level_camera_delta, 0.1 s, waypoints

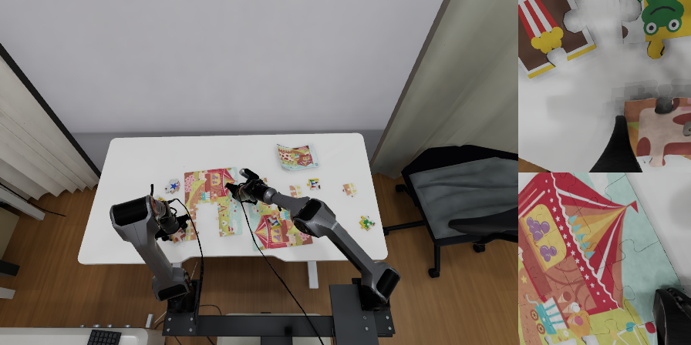R -121 1128 535, -38 87 31, 81 47 -35, 0. L -349 1115 368, 1 100 -3, 81 1 58, 51. Camera 1144, -2 87 50, 100 2 0

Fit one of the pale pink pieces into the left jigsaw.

R502510496497500497500 L525490520504460501498
